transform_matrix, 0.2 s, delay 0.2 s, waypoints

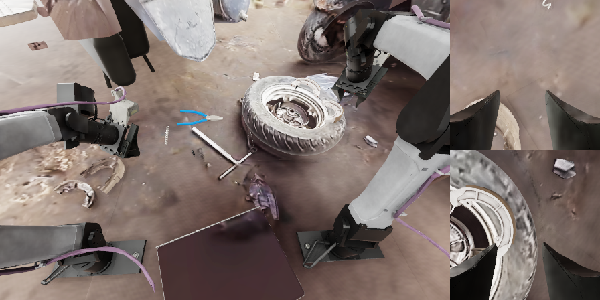R 390 -430 184, 26 -56 -79, -79 -60 16, 50. L 297 285 77, 53 -31 -79, -50 -87 1, 51. Camera -81 10 551, 61 -5 -79, -5 -100 2
right matrix: 0.562 -0.786 0.259 0.390 -0.577 -0.596 -0.558 -0.430 0.593 0.165 -0.788 0.184; gripper: 0.050
left matrix: 0.690 -0.497 0.526 0.297 -0.386 -0.868 -0.313 0.285 0.612 0.013 -0.790 0.077; gripper: 0.051

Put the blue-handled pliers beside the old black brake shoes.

right matrix: 0.576 -0.779 0.248 0.373 -0.574 -0.601 -0.555 -0.422 0.582 0.178 -0.794 0.187; gripper: 0.051
left matrix: 0.546 -0.698 0.463 0.339 -0.526 -0.716 -0.459 0.240 0.652 0.007 -0.759 0.081
